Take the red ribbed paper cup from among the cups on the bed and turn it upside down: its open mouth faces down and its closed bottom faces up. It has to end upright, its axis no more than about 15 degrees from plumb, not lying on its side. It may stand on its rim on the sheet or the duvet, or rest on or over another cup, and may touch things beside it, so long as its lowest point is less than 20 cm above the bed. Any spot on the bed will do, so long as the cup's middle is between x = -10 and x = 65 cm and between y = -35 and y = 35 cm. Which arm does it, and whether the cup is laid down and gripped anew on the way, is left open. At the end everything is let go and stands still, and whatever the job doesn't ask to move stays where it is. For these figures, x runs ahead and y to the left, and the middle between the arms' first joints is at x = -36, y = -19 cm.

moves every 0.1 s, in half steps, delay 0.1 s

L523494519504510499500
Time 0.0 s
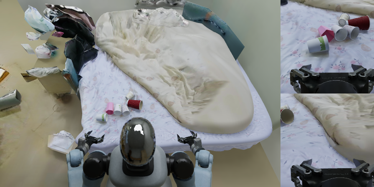C555 R581800377481559579597498525104e569762231 L420800377526559577595497470104e426764233

L547488536506518497500
L545488537506518497500e435502524
L545488537506518497500e429498527
L551492538506522497500
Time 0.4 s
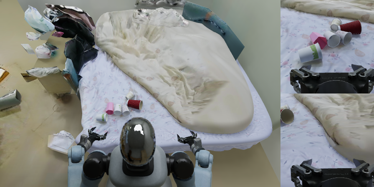C555 R581800377481559579597498525104e569762231 L428798383535556576592497460104e418766238

L556488545508522497500
L534492530506514499500
L536492530506516499500e446500537
L547492540506520497500e428500555
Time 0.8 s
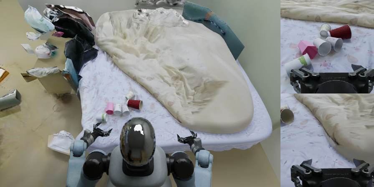C555 R581800377481559579597498525104e569762231 L437796390545552573586497448104e407768246

L556490545508524499500
L534494530506516499500
L532496530504516499500
L545494541504522499500e441500576
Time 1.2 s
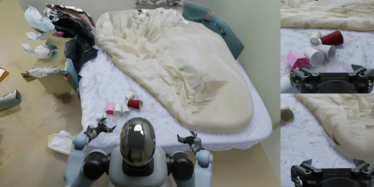C555 R581800377481559579597498525104e569762231 L446794397556548568578499437104e396769257

L555490550506524499500e435498593
L551496550506526501500
L551496552506528501500
L542494549504522501500
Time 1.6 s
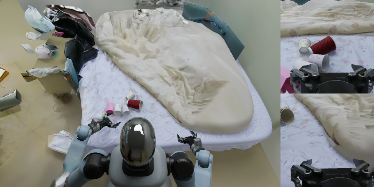C555 R581800377481559579597498525104e569762231 L457793406567546558565502424104e386770275

L544494549504524503500
L549496550505528505500e470490613
L532496542504520503500e477486586
L531500540502520504500
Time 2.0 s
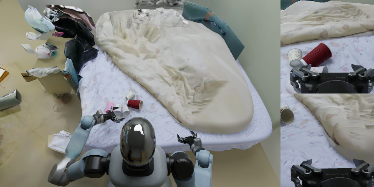C555 R581800377481559579597498525104e569762231 L467792415576545547550506414104e381770296

L542504545501528506500
L539500554501528508500
L535500554501526508500
L533502550501526508500
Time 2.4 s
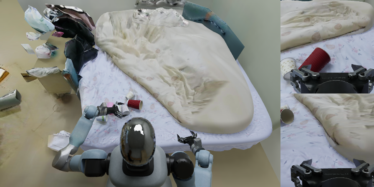C555 R581800377481559579597498525104e569762231 L475792423581549531532508406104e382769316

L528504549501526508500
L522504546499524510500
L520504544497522510500
L518500544500522512500
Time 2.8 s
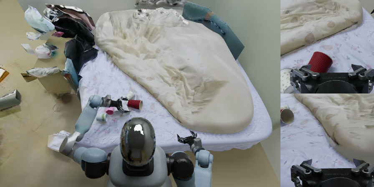C555 R581800377481559579597498525104e569762231 L480793431582554515512509401104e388766336

L513500543500522512500
L511500541498522514500e525442588
L509502539498522514500e525434586
L504504534498520518500
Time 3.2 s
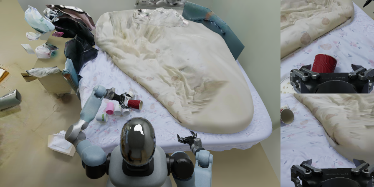C555 R581800377481559579597498525104e569762231 L484794438579562500494508400104e395759353

L504506530496516517500
L503502520497512510500
L498502518499510510500e513448539
L498504516500510514500e511440539
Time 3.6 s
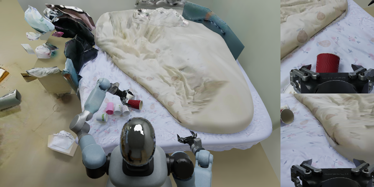C555 R581800377481559579597498525104e569762231 L485795442572569490482505402104e401750365

L494504517500512516500
L499502510499508508500
L500504512497508510500
L496506513498512516500e529442537
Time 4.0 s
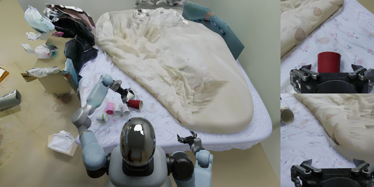C555 R581800377481559579597498525104e569762231 L485795445565575485474503403104e405741372

L502498516500512516500e531430538
L492500513502506512500
L493502507
L496502501
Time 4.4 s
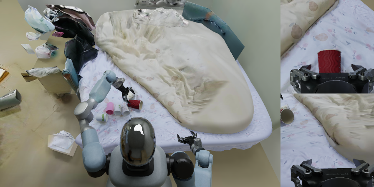C555 R581800377481559579597498525104e569762231 L485795447557579480468500405104e410732377

hold
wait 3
L508530499
L518558498500498498500
L517558492
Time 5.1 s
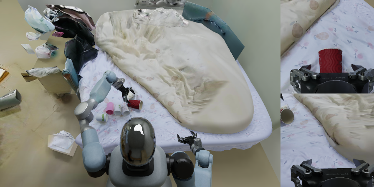C555 R581800377481559579597498525104e569762231 L486798447558580482468501405104e410733377

L517558490
L523562493e514508502
L517548490e509500505
L503536492
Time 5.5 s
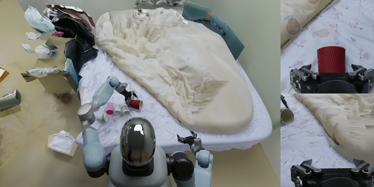C555 R581800377481559579597498525104e569762231 L490810445559579481469500405104e413737377

L510526501
L512524497
L505520495
L500510498498498500460
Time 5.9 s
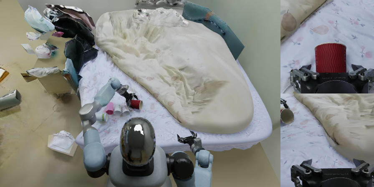C555 R581800377481559579597498525104e569762231 L492815445558579481469500405104e414738378

L502506498498498500460e498490502
L502504498500500500460e499490504
L494502501500502502460
L496502501500500502460
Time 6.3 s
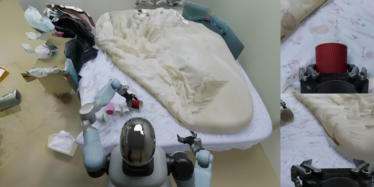C555 R581800377481559579597498525104e569762231 L492815445558579481469500405078e414737378

L498502500500500502460
L494478501501500506490
L488456502502502512490
L498422502509506521490
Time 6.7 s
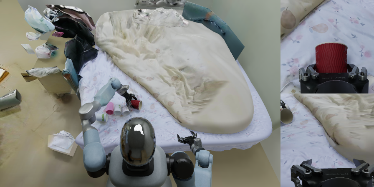C555 R581800377481559579597498525104e569762231 L490814445555581481470498405078e414735378

L508404499514508529490
L513432494510508517490
L509474495502506504490e499472504
L498504496e500490502
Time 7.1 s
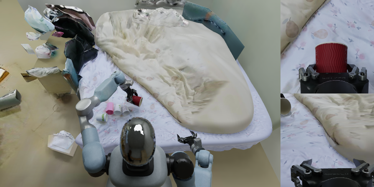C555 R581800377481559579597498525104e569762231 L491800445543589484466500406078e412725380

L497500504
L502496502
hold
hold
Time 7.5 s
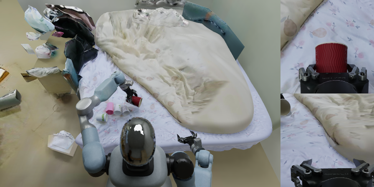C555 R581800377481559579597498525104e569762231 L491800445543589484466499406078e412724380

hold
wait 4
L482490516509502509490
L464480535517504520490
L455470546521506526490
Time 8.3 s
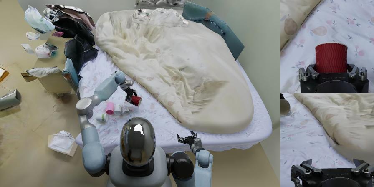C555 R581800377481559579597498525104e569762231 L488799447538592487465501406078e413721381

L454470548521508526490
L470480530514506516490e504450503
L468480532514504518490e506446503
L449478545522506528490
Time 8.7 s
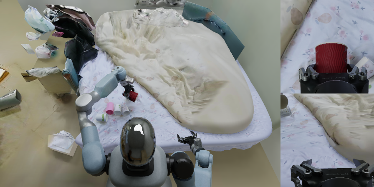C555 R581800377481559579597498525104e569762231 L480794455523597498460507408078e414712382

L470480532516504518490
L470484532514504518490
L455486544519506526490
L472484532514504516490e512464500
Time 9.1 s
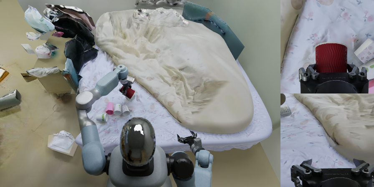C555 R581800377481559579597498525104e569762231 L472791463507599510456512411078e415705382

L470490534514506516490e514466502
L452494548520508528490
L470498532512504519490
L472504534514504516490
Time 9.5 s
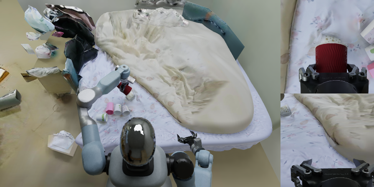C555 R581800377481559579597498525104e569762231 L465789471493597521450515415078e418700383

L456506552521506526490
L470506530512504519490
L473508530512506517490
L458510550519508524490
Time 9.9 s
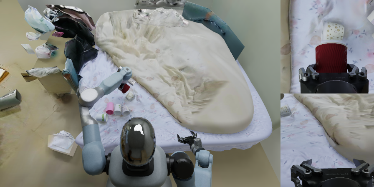C555 R581800377481559579597498525104e569762231 L459789479481593533445518419078e421699383

L472512532512506517490
L472516532512506519490
L454514548519508526490
L469518528510504517490
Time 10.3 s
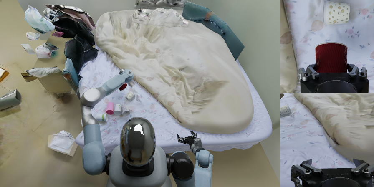C555 R581800377481559579597498525104e569762231 L452790488470584546437519424078e424700384

L466518531512506517490
L456514550519510526490
L467522524510506517490e502530504
L471522524510508517490e498534502
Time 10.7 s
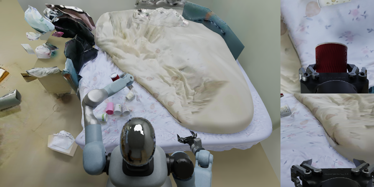C555 R581800377481559579597498525104e569762231 L445793496461573556430517430078e426703385

L461516541519512522490
L457530540520514528490
L458532536518514530490
L469528526515514526490
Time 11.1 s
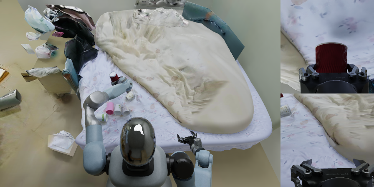C555 R581800377481559579597498525104e569762231 L438795504456557569422513439078e427709386

L476528517513514523490
L487526508510514519490e494540497
L494530501508512517490e492542497
L495540495503504508490
